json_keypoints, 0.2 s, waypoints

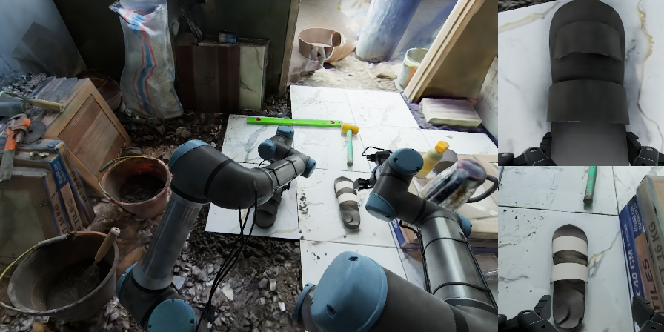R 488 -366 226, 37 -17 -91, -3 -98 17, 88. L 587 -14 12, -34 7 -94, 26 97 -2, 77. Camera -75 74 968, 65 3 -76, 8 -100 3
{"right": {"points": [443.6, -345.9, 335.7, 489.0, -313.4, 216.6, 486.1, -419.3, 235.3]}, "left": {"points": [627.0, -22.3, 125.0, 599.1, 32.6, 11.2, 574.4, -60.8, 13.3]}}

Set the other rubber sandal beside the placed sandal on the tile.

{"right": {"points": [440.5, -350.8, 449.7, 489.1, -327.4, 329.8, 483.2, -431.8, 355.3]}, "left": {"points": [627.0, -22.3, 125.0, 596.7, 23.4, 11.4, 576.8, -51.6, 13.1]}}
